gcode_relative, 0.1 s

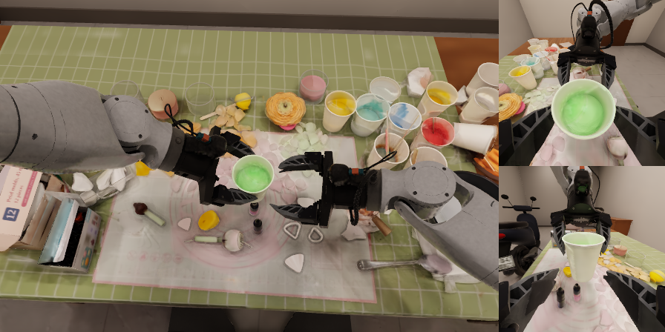R 367 -40 142, 12 96 -27, 99 -13 0, 78. L 376 18 162, -4 -82 -57, -100 5 0, 70. Camera 119 14 748, 44 1 -90, 3 -100 0

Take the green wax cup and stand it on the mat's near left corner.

T1 G91 G1 X0.7 Y5.1 Z-0.7 A0.0 B0.0 C0.0 S73.2
T2 G91 G1 X0.0 Y0.0 Z0.0 A0.0 B0.0 C0.0 S67.7
